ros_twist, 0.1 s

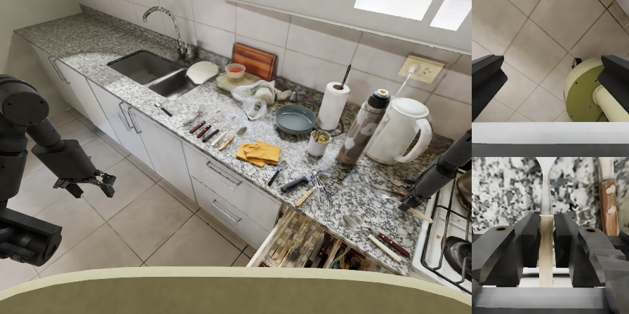R 495 -550 36, 0 -1 -100, 77 -63 0, 12. L 466 411 124, -2 -1 -100, 2 -100 1, 78. Base. Camera 117 -1 688, 66 1 -75, 1 -100 0

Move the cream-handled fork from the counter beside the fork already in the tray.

right_twist: {linear: {x: -0.005, y: -0.005, z: 0.057}, angular: {x: -0.02, y: 0.02, z: 0.00}}
right_gripper: {position: 0.000}
left_twist: {linear: {x: 0.000, y: 0.000, z: 0.000}, angular: {x: 0.00, y: 0.00, z: 0.00}}
left_gripper: {position: 0.078}
cmd_vel: {linear: {x: 0.000, y: 0.000}, angular: {z: 0.00}}
